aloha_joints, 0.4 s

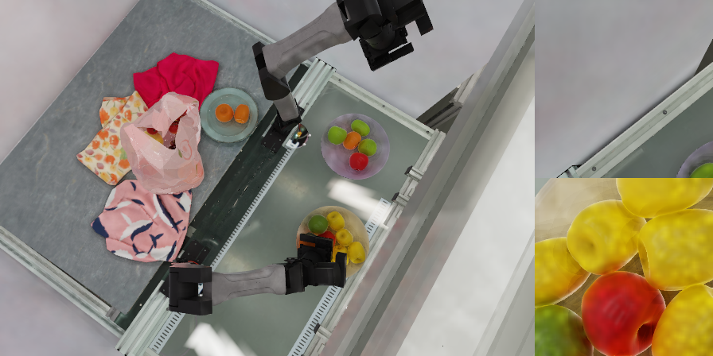R joints 36 106 76 -29 -19 13, 298 -10 62, 19 54 -82, 52 -76 -39, 74. L joints 46 76 110 -87 -9 -1, 144 495 325, 29 54 -79, 79 -60 -12, 64. Camera 170 -58 1053, -10 16 -98, 84 55 0
[0.806, 1.333, 1.913, -1.519, -0.165, -0.021, 0.87, 0.624, 1.855, 1.322, -0.513, -0.337, 0.221, 1.00]

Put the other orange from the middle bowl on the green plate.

[0.679, 1.490, 1.985, -1.549, -0.117, -0.100, 0.87, 0.624, 1.855, 1.322, -0.513, -0.337, 0.221, 1.00]
